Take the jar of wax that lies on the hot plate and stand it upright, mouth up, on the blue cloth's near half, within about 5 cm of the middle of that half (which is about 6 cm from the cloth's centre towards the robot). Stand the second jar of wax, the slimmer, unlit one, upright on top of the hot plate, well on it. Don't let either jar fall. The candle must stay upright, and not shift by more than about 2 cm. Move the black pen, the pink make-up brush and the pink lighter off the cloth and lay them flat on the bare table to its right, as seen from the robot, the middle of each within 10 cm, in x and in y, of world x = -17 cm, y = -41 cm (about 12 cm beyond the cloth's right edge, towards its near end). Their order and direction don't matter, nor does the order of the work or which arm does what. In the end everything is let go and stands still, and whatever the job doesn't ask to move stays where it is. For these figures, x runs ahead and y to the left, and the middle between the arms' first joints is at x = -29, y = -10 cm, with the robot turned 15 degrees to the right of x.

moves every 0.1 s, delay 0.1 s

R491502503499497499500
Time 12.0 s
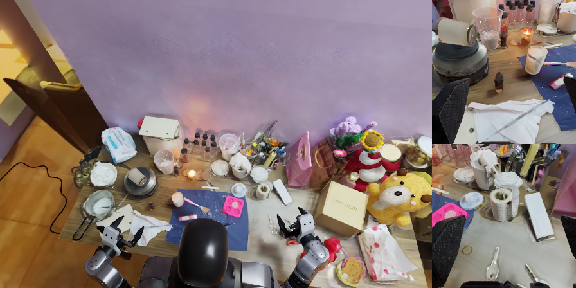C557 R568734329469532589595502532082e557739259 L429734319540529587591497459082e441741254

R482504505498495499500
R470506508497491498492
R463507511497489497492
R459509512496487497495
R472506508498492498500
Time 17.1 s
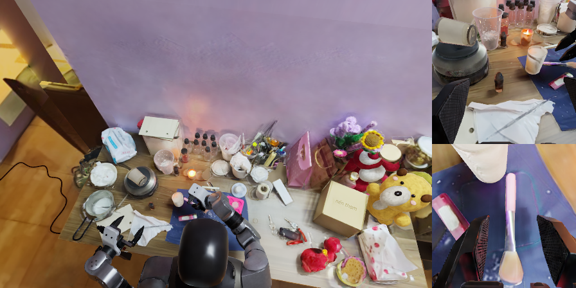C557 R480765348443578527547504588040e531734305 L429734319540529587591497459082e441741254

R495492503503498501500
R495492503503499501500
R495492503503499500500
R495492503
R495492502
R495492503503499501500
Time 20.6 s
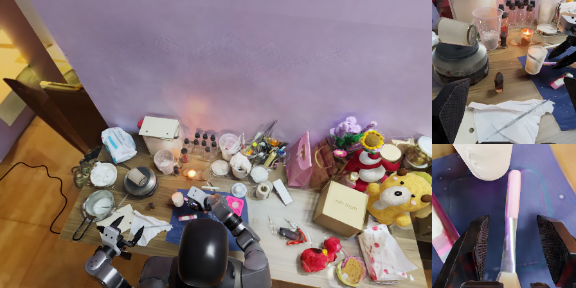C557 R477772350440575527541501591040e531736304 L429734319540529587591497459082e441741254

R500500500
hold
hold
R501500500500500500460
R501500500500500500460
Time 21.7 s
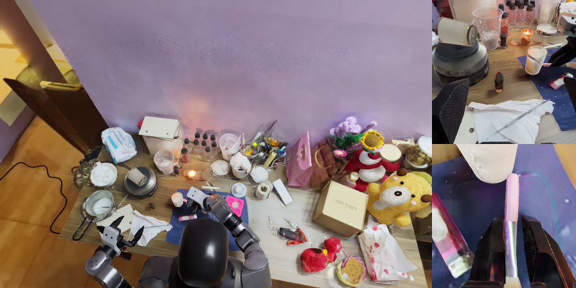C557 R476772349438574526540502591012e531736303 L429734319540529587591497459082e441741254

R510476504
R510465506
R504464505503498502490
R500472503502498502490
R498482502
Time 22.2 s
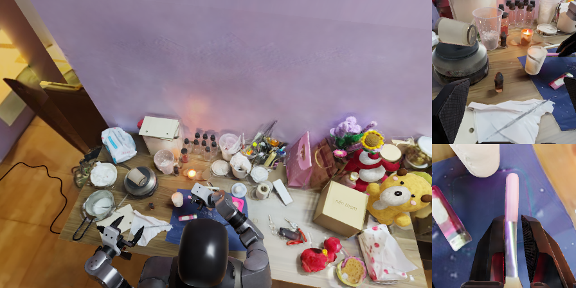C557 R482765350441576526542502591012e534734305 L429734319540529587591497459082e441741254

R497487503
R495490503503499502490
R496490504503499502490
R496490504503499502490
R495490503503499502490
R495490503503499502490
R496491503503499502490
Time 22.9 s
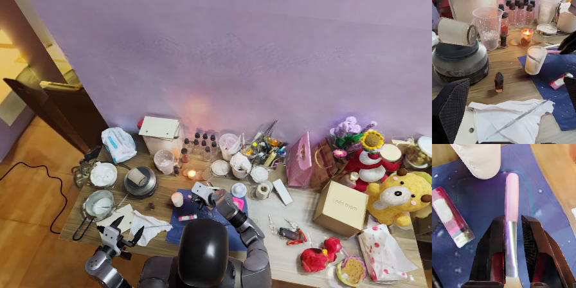C557 R482764350441576526542502591012e534733306 L429734319540529587591497459082e441741254

R496491503502499502490
R496491503502499502490
R496492503502499501490
R496492503503499501490
R496492503503499501490
R495492503503498501490
R495492503503498502490
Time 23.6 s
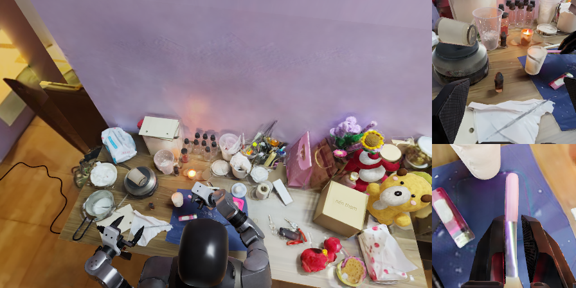C557 R482763350441576526543503590012e534733306 L429734319540529587591497459082e441741254

R495492503503498502490
R496492503503499501490
R497492503
R497493503
R496492503502499501490
R495491503503498502490
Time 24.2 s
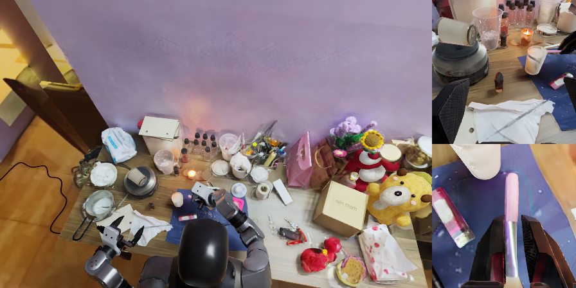C557 R482763350441576526543503590012e534733306 L429734319540529587591497459082e441741254

R495492503503498502490
R495491503503498501490
R496492503
R497493503
R496493503
R496492503
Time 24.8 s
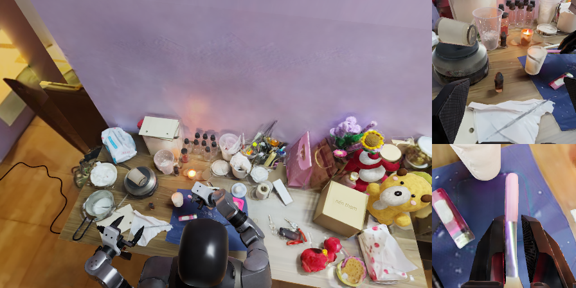C557 R482763350440576526542502591012e535733306 L429734319540529587591497459082e441741254

R496492503503499501490
R496492503503499501490
R504492499503499502490
R512492496502499503490
R523491491503499504490
R528489488503499505490
R531488487503499506490
R529486486504499506490
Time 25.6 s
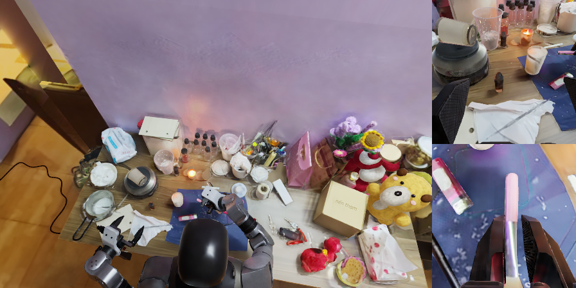C557 R493764345440576526544504590012e544736300 L429734319540529587591497459082e441741254

R531487487504500505490
R530486487504499505490
R517487494504499504490
R518487493505499503490
R524489490504500503490
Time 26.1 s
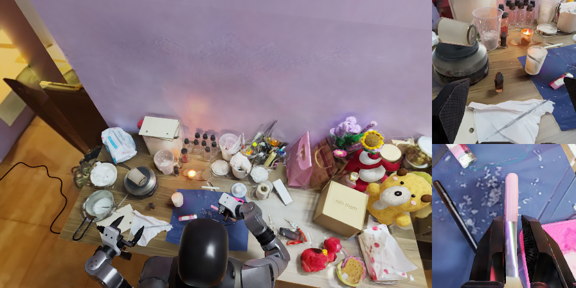C557 R507763338437573527545506589012e556737290 L429734319540529587591497459082e441741254

R533490487504501502490
R521489494504500503490
R520488494505500502490
R526490491504501501490
R535492487504502500490
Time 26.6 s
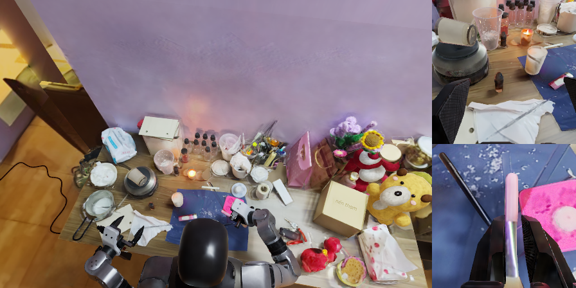C557 R517763333437572529547506588012e562735281 L429734319540529587591497459082e441741254

R522490495504500501490
R522489496505500500490
R527492492504501499490
R537495487503502498490
R525493494504501499490
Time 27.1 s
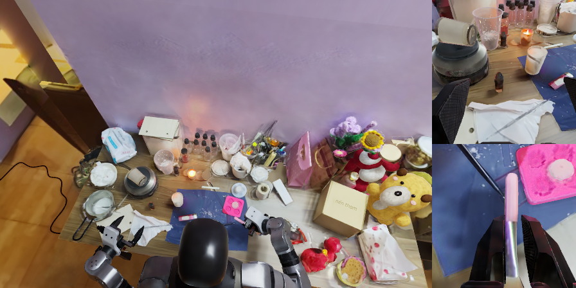C557 R532763325439573531550506586012e567731268 L429734319540529587591497459082e441741254

R525495495504501499490
R529498491503502498490
R535501488502503497490
R530503491503502497490
R525506495504501497490
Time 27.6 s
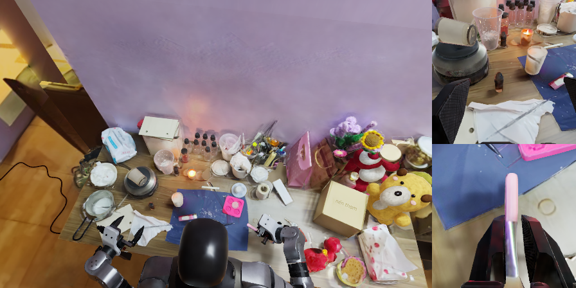C557 R544764319442574533554505584012e568728259 L429734319540529587591497459082e441741254

R520507497503501498490
R512509499
R507510501
R503510501
R502508501
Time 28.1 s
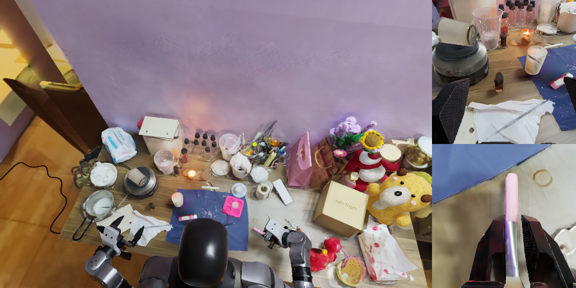C557 R550768317443575535555503584012e567728256 L429734319540529587591497459082e441741254

R501506502
R501504503
R500504503
R501505503
R501504503
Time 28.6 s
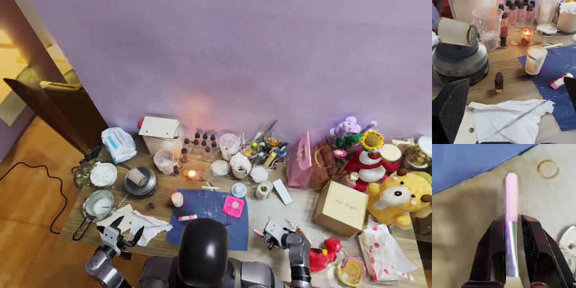C557 R550772316443575534555503584012e566729256 L429734319540529587591497459082e441741254

R501501503502500499514
R500499503502500499513
R500498502502500499510
hold
hold
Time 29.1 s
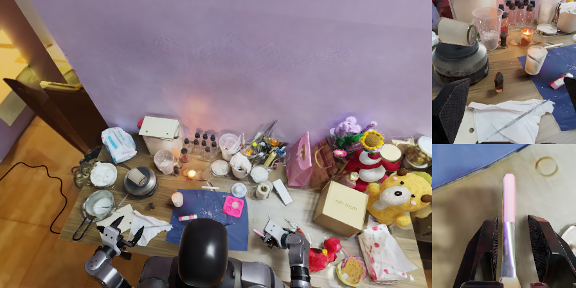C557 R550773317444575535555501584024e566729256 L429734319540529587591497459082e441741254

hold
hold
hold
hold
hold
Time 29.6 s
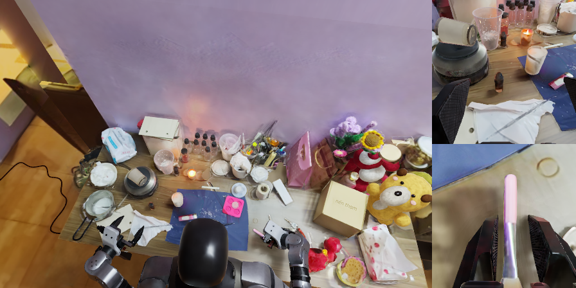C557 R550773317444575535555501584024e566729256 L429734319540529587591497459082e441741254

hold
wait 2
R499491500500499500500
R498482501
R489475503498495499500
R481472505497491497500
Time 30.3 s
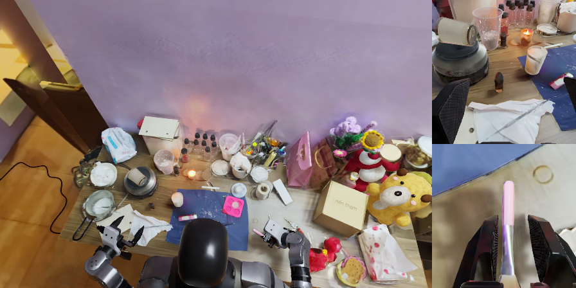C557 R549769317444575535554500584024e567728257 L429734319540529587591497459082e441741254

R471477506497487495500
R463484505496485494500
R470492503496488496500
R470496502495487494506
R467498502495486493506
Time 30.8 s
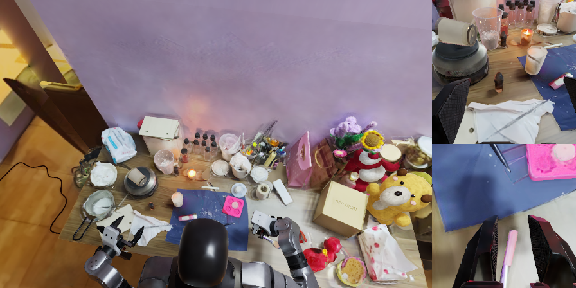C557 R537760321444579523536499593025e570726267 L429734319540529587591497459082e441741254

R472499502497487492500
R472502499496488492500
R469502501497486490500
R473501502498488491500
R473507499496489490500
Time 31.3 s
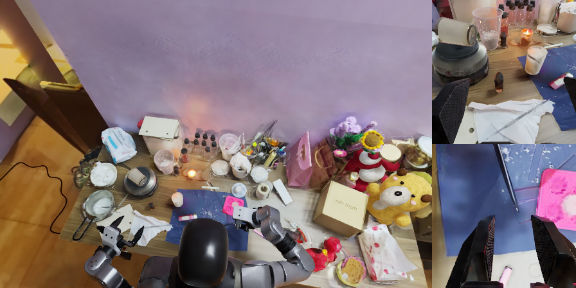C557 R522757324449585510515497599030e569725284 L429734319540529587591497459082e441741254

R474507500497489490500
R474506502498489490500
R482509502498492491500
R486510502499494492500
R489508503500496493500e487492519
